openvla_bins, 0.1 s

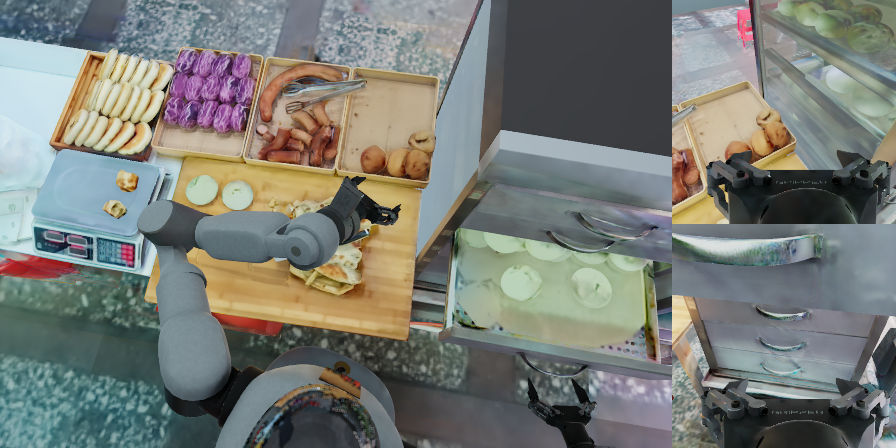R 517 372 1023, 3 -57 82, 100 2 -2, 102. L 109 -76 977, 51 -35 78, 76 62 -22, 101. Camera 1254, 0 -34 -94

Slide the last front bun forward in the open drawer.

128 128 128 128 128 128 255 136 135 123 128 130 137 234
